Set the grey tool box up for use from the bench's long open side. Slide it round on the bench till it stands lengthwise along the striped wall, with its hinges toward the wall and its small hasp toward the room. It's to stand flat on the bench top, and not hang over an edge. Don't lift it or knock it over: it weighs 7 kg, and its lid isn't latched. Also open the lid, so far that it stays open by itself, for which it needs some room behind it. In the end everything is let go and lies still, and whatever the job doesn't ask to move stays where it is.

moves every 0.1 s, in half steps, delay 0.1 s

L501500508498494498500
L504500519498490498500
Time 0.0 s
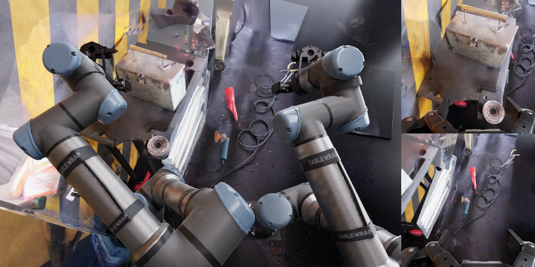C560 R580658384499589547600500503087 L424655381498588548600501503088

L505500539497478494500
L508500560495468491500
L511500584494452487500
L514502605492442485500
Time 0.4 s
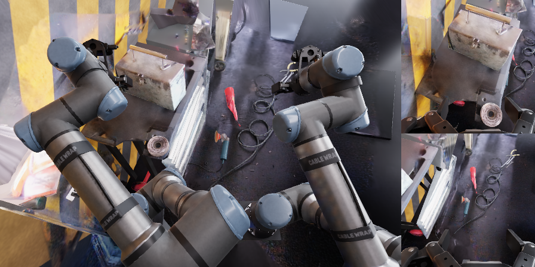C560 R580658384499589547600500503087 L425656384496588546599499511088

L518504623490430483500
L520506636489422480500
L523508644487418480500
L524510649487416480500
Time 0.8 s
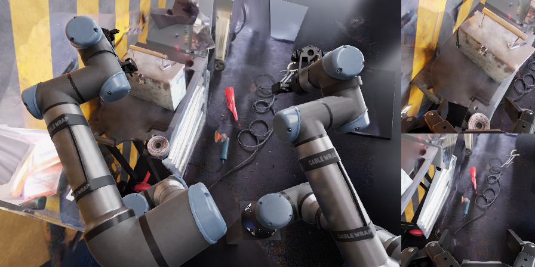C560 R580658384499589547600500503087 L427656398491591540592493538088

L526512651487414480500
L526514653487414478500
L526518651487414478500
L526522651487414478500
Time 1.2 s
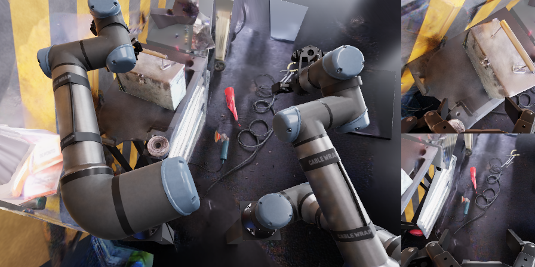C560 R580658384499589547600500503087 L429658416486594531572488568088

L526526651487414478500
L526528649487414478500
L526532649487414478500
L527536647485414478500
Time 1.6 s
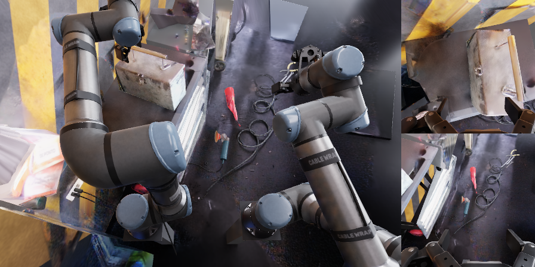C560 R580658384499589547600500503087 L433660434486597520542487590088

L525542647485414478500
L525546645485414478500
L524548636487418478500
L523550626487422480500
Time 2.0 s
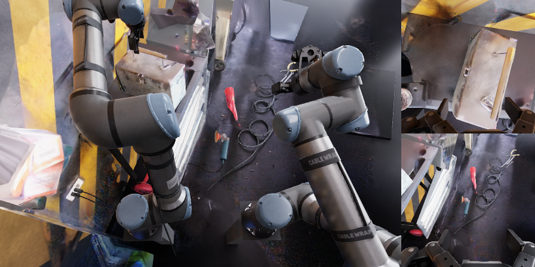C560 R580658384499589547600500503087 L436665452490599510507491599088

L519548610488430482500
L517546595490440485500
L514538575492452487500
L512532560493462489500
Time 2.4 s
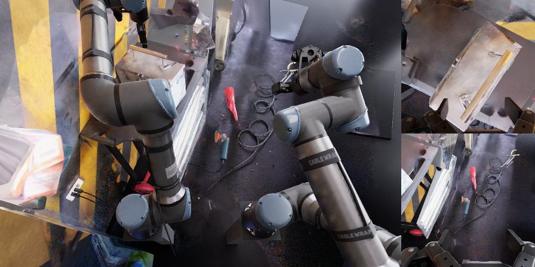C560 R580658384499589547600500503087 L438670465496600503476496597088

L509524542495472493500
L506518529497480495500
L506512519498488498500
L505508511498494498500
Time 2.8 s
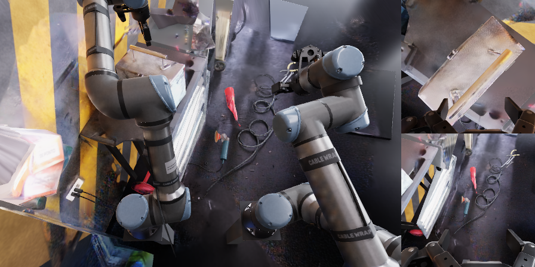C560 R580658384499589547600500503087 L439673471499600500463500593088

L503504506
L501502504
hold
hold
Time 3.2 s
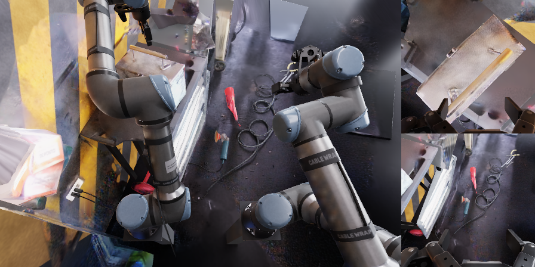C560 R580658384499589547600500503087 L439674472500600500462500592088

hold
hold
hold
hold
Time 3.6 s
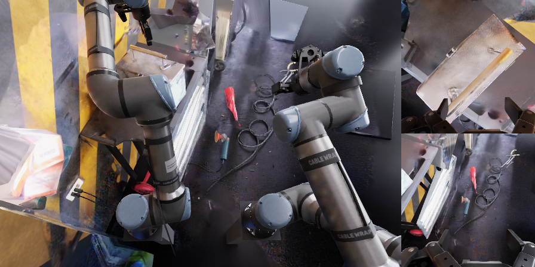C560 R580658384499589547600500503087 L439674473500600499462501592088

L500512500
L500524500
L500546502
L498562500
L498572500
L498580500
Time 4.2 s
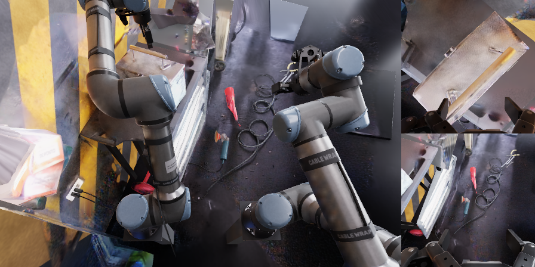C560 R580658384499589547600500503087 L439679473500600499462501592088

L498574500
L500568498
L500558498
L500548498
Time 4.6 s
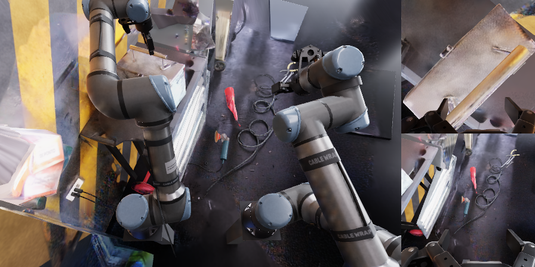C560 R580658384499589547600500503087 L439689473500600499462501592088

L500536498
L500526498
L500514498
L500508498
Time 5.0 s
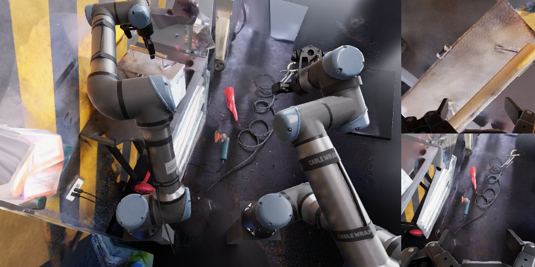C560 R580658384499589547600500503087 L439694473500600499462501592088

hold
hold
hold
hold
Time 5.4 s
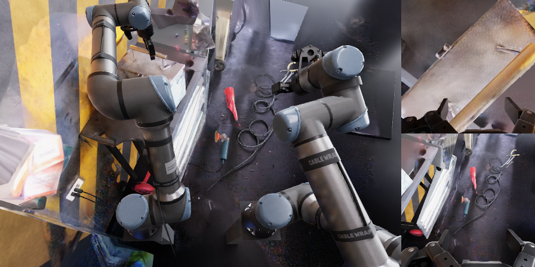C560 R580658384499589547600500503087 L439695473500600499462501592088

L500496500
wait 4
L500500500500498500460
L500500500500498500460
L500500500500498500460
hold
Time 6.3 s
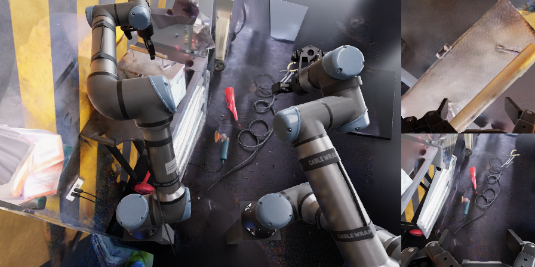C560 R580658384499589547600500503087 L439695473500600499461501592081

L500500500500500500460
L500500500500500500460
L500500500500500500460
L500500500500500500460
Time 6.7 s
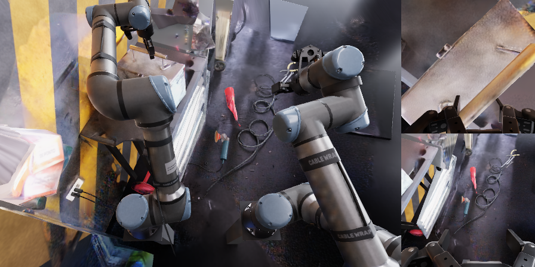C560 R580658384499589547600500503087 L439695473500600499461501592053

L500500500500500500460
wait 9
L500500500500498500490
L498500500500496500490
hold
L498500500500492500490
L498500502502492500490
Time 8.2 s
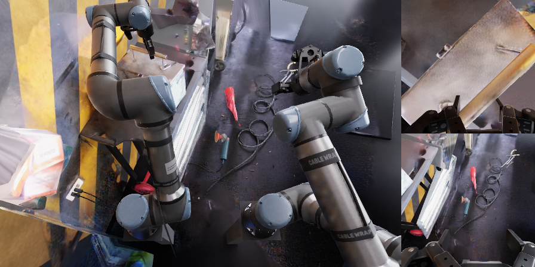C560 R580658384499589547600500503087 L439695473500600499460501592053

L498498502502490500490
L500498502502490500490
L497498504502488500490
L497498504500488500490
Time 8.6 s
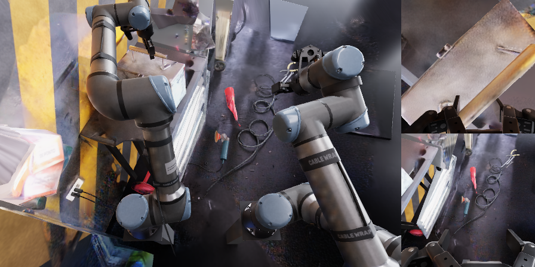C560 R580658384499589547600500503087 L439695473500600499457500590054

L497498504500486500490
L497498504500486500490
L497498504502486500490
L497498504502484500490
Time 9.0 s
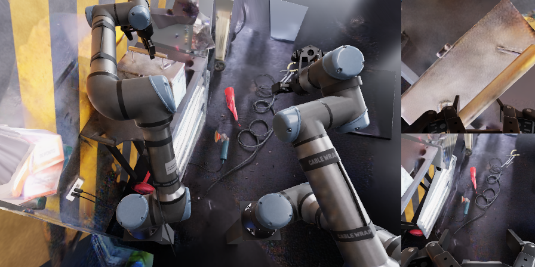C560 R580658384499589547600500503087 L439695473500600499452501588055

L497498504502484500490
L497498504502484500490
L497498504502484500490
L497496504500484500490
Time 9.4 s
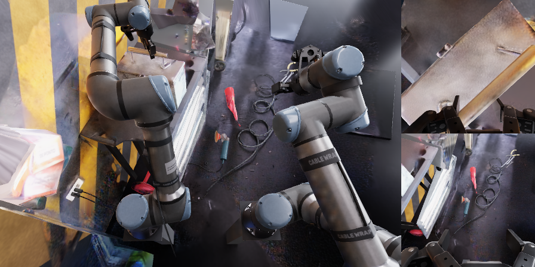C560 R580658384499589547600500503087 L439695473500600499447500585055

L497496504500482500490
L497496504500482500490
L500500500500500500490
hold
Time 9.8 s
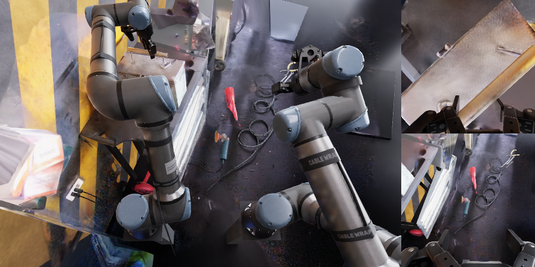C560 R580658384499589547600500503087 L439695473500600499443500582056

L510502499
L510502499
L510502499
L508502499500500500490
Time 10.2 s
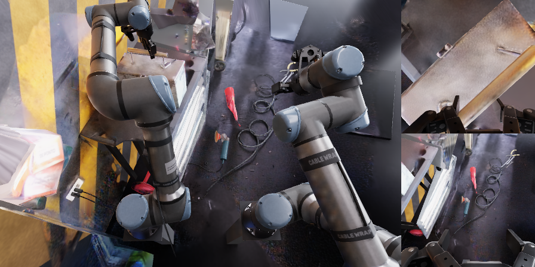C560 R580658384499589547600500503087 L439695473500600499443500582055

L508502501
L508502501500498500490
L508500501500496498490
L508500501500494498490
L508500503500492498490
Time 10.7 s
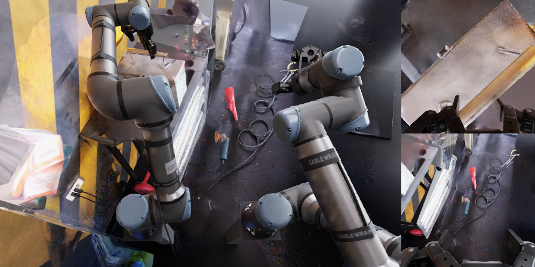C560 R580658384499589547600500503087 L439695472499600499442500582055

L506500503502490498490
L500500500500500500490
hold
hold
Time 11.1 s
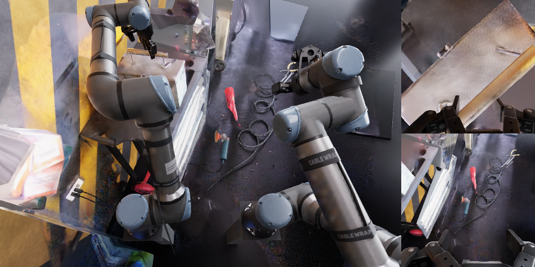C560 R580658384499589547600500503087 L439695472499600499441500581056

L508504497
L508504497
L508504497500500500490
L506504497500496500490
L506504497
L506504497500492500490
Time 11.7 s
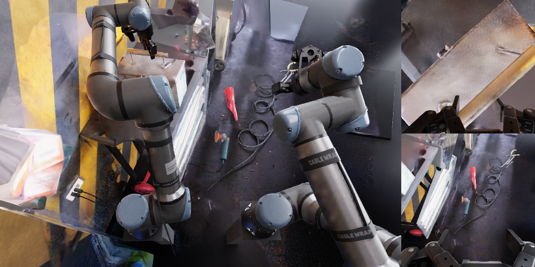C560 R580658384499589547600500503087 L439695472499600499441500581056

L506502499500492498490
L506502501500490498490
L504502503500490498490
L503502505500488498490
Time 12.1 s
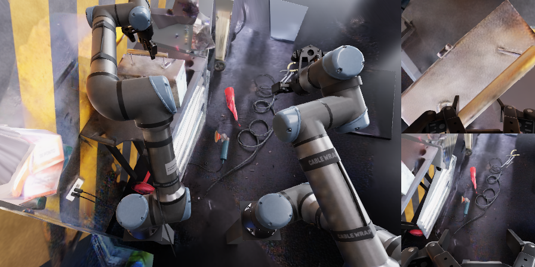C560 R580658384499589547600500503087 L439695472499600499438500578056

L501502504500486498490
L499502504500486498490
L499502506502484498490
L500500500500500500490
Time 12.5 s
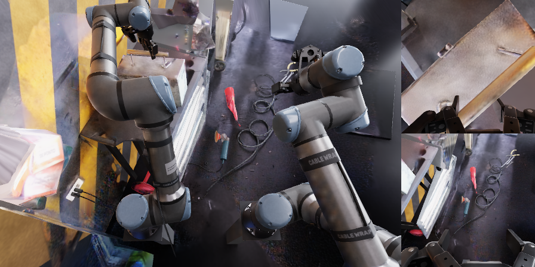C560 R580658384499589547600500503087 L439695472499600499434500575057

hold
hold
L507502493
L507502495500502500490
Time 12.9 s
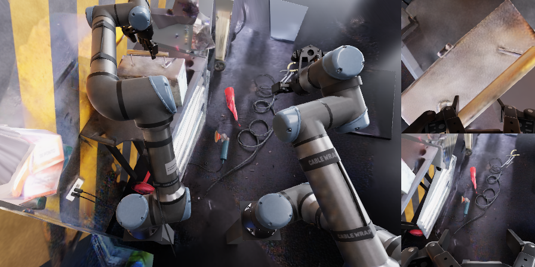C560 R580658384499589547600500503087 L439695472499600499434501575056

L507502495
L507502495500498500490
L507502495500496500490
L506502497500494500490
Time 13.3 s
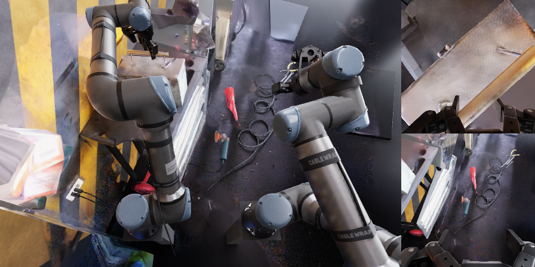C560 R580658384499589547600500503087 L439695472499600499434500575056

L506502497500492500490
L504500499500492498490
L504500503500490498490
L501500504500490498490
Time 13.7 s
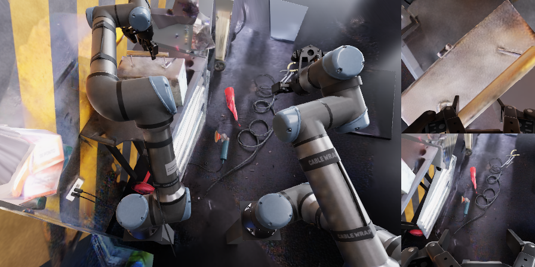C560 R580658384499589547600500503087 L439695471499600499431500573056

L501500504500488498490
L500500500500500500490
hold
hold
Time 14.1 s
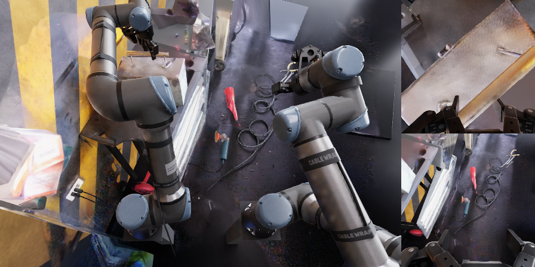C560 R580658384499589547600500503087 L439695471499600499430500571057

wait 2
L500500502500500500490
hold
L498500502500496500490
hold
L498500502500492500490
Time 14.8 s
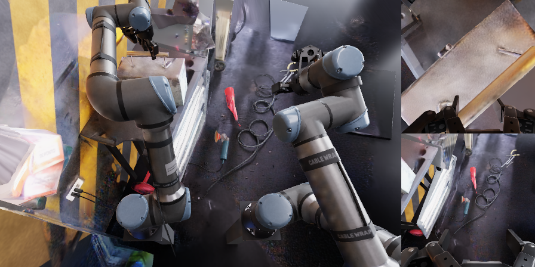C560 R580658384499589547600500503087 L439695471499600499430500571056

L495500503502490500490
L495500505502490500490
L495500507502488500490
L493498507502488500490
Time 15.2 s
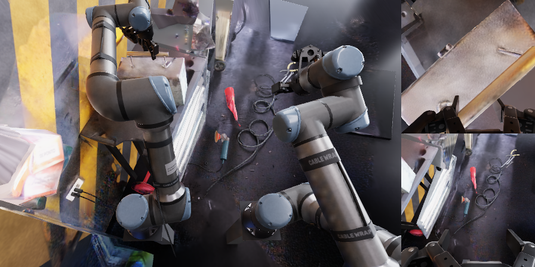C560 R580658384499589547600500503087 L439695471499600498428500569057

L493498509502486500490
L491498509502486500490
L491498509502484498490
L491498509502484498490
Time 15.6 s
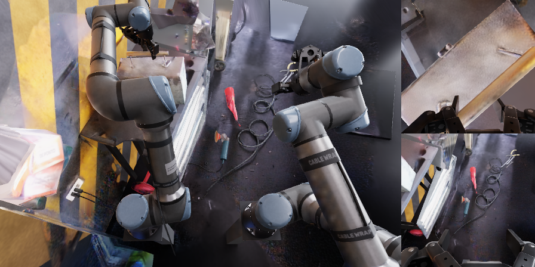C560 R580658384499589547600500503087 L439695471499600499424500565057

L491498509502482498490
L491498509502482500490
L489498509502482500490
L489498509502482500490
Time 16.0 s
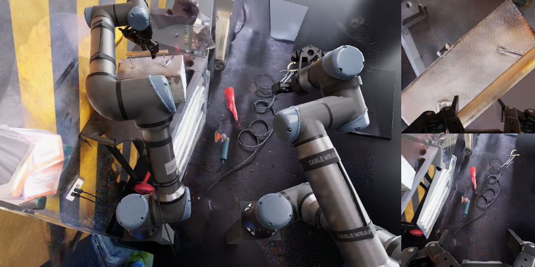C560 R580658384499589547600500503087 L438695472500600499420500560058

L489498507502484500490
L491498507502484500490
L491500505502482500490
L492500503502482500490
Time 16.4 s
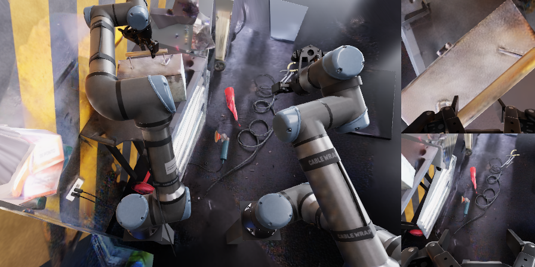C560 R580658384499589547600500503087 L437695472500600499416500554058

L494500501502482500490
L494500501500482500490
L494500499500482500490
L494500497500482500490
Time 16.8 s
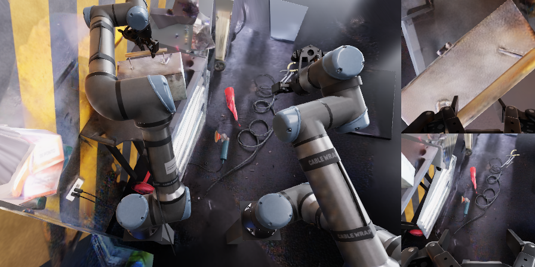C560 R580658384499589547600500503087 L437695473500600500412500548059

L494498497500482500490
L494498499500482500490
L500500500500500500490
hold
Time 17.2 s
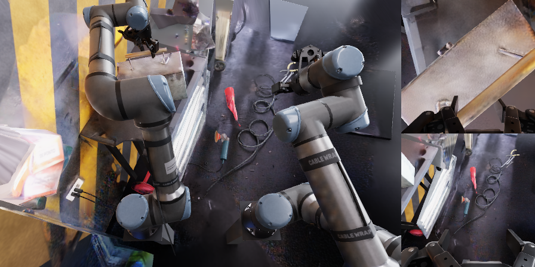C560 R580658384499589547600500503087 L437695472500600499410500544060

L507500509
L505500509
L505500509
L505500507500500500490
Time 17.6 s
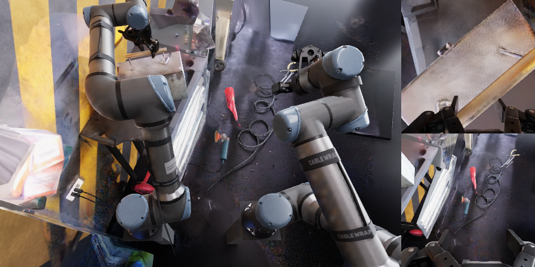C560 R580658384499589547600500503087 L437695473500600499410500544059

L505502507
L505502505500496500490
L503502505502494500490
L503502505502492500490
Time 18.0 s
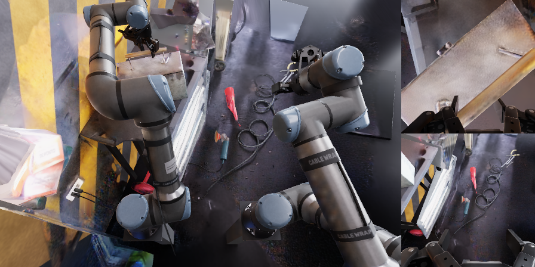C560 R580658384499589547600500503087 L437694473499600499410500544059

L503502505502492500490
L502502502502490498490
L502500502502490498490
L500500500500488498490
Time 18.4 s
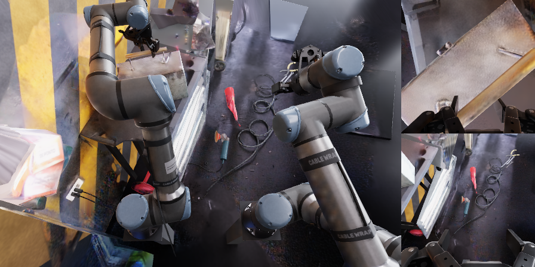C560 R580658384499589547600500503087 L437695473499600499409500541059

L500500500500486498490
L500500500500500500490
hold
hold
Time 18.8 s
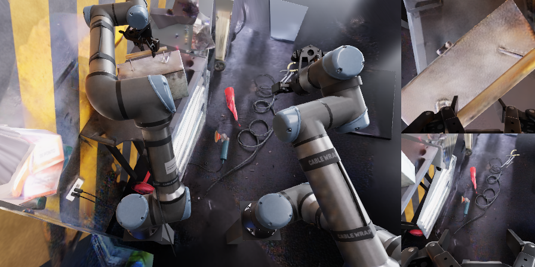C560 R580658384499589547600500503087 L437694473500600499408500538059

hold
hold
L500500500500500500490
L498500500500498500490
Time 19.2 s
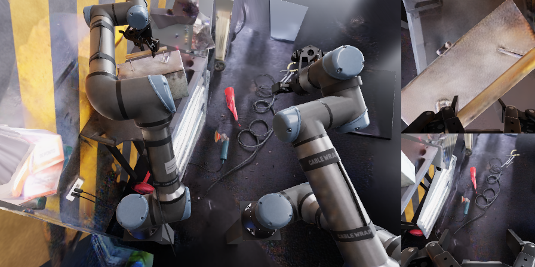C560 R580658384499589547600500503087 L437694473500600499408500539059

L498500500500496500490
L498500500500492500490
L498500498500490500490
L496500497500488500490
L496500497500488500490
L496500497500488500490
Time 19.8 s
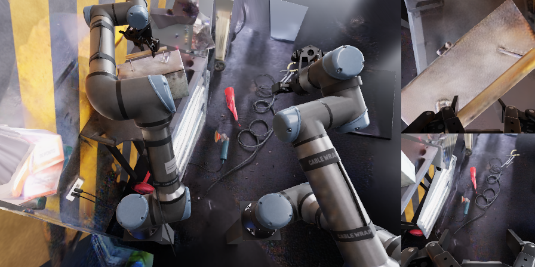C560 R580658384499589547600500503087 L437694473500600499407500537059

L496500497500486500490
L495498495500486500490
L495498495500484500490
L495498495502482500490
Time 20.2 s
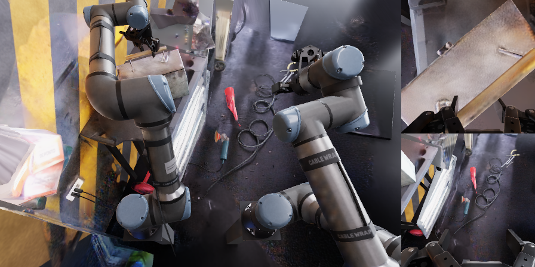C560 R580658384499589547600500503087 L437694473499600499405500532059

L493498493502482500490
L493496493502482500490
L493496493502482500490
L493496493502480500490
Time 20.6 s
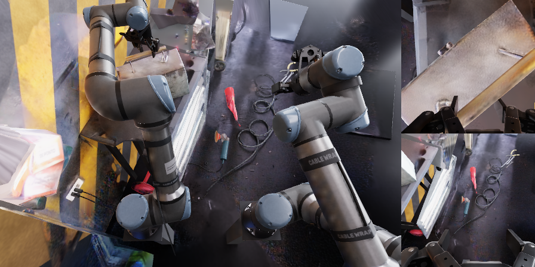C560 R580658384499589547600500503087 L436695472499600499404500526060

L493494493500480500490
L495494495500480500490
L495494495500480500490
L500500500500500500490
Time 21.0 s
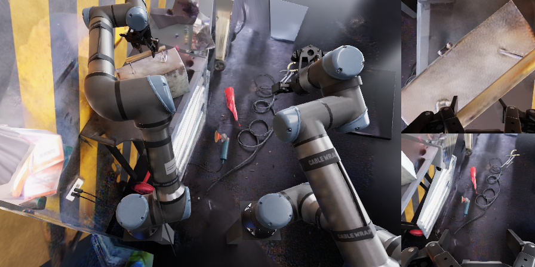C560 R580658384499589547600500503087 L436695472499600499402500520060

hold
L503500510
L503500510
L503500510
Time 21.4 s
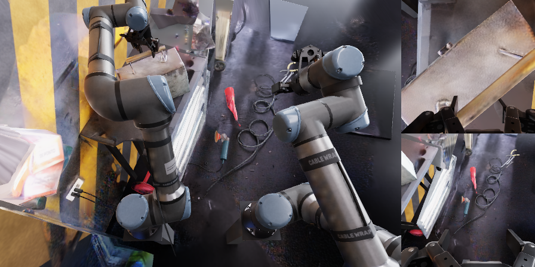C560 R580658384499589547600500503087 L436695472499600499402500520060

L503502508
L503504506
L503504505
L505504505
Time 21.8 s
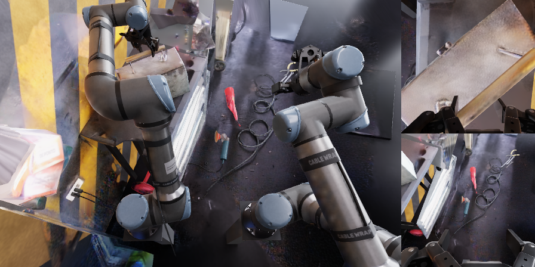C560 R580658384499589547600500503087 L436694472499600499402499520059

L506504503
L506504503
L506504503500498500490
L504504503500496500490
L504504503500494498490
L504504501500492498490
L504502501500490498490
L500500500500500500490
hold
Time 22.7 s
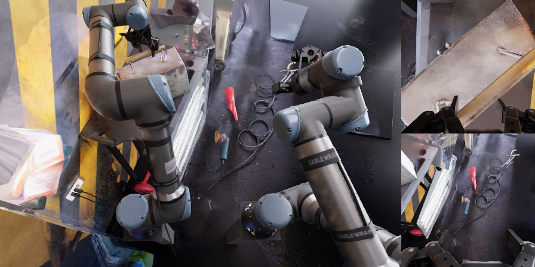C560 R580658384499589547600500503087 L436695472499600499402499519059

L498500498
L501500508
L501500508500500500490
L501500508500496500490
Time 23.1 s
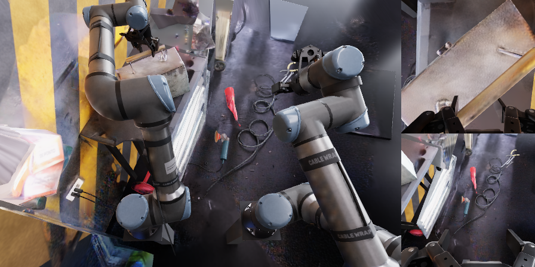C560 R580658384499589547600500503087 L436694472499600499402499519059

L501502506
L501502504500492500490
L502502502500490500490
L502502500502490500490
